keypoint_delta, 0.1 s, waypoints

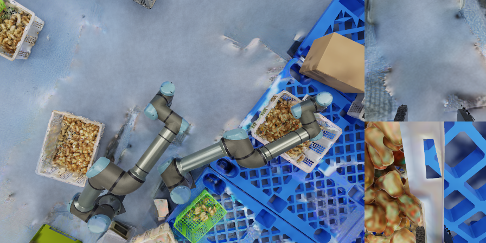R 849 1446 -125, 36 89 -27, 61 -1 79, 16. L -105 1404 -135, -17 87 -47, -81 15 57, 48. Camera 1749, 1 99 -13, 100 -1 0

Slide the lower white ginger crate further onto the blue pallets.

R502494505513498513494498488 L501500499502498500494501505
